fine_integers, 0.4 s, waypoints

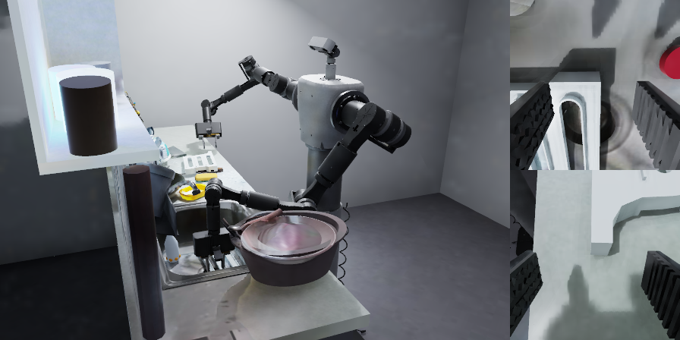R 358 -663 218, 12 73 -67, 99 -16 1, 61. L 602 311 66, 0 -1 -100, 100 2 0, 48. Camera 951 1675 948, -32 -88 -34, -94 35 0
35837,-66250,21848,-18837,-16110,-8374,6133,60227,31086,6580,21941,22410,-97,4842

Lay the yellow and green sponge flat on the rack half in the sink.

35791,-66529,24305,-18836,-16150,-8413,7959,60245,31095,8776,21883,22392,-27,6967
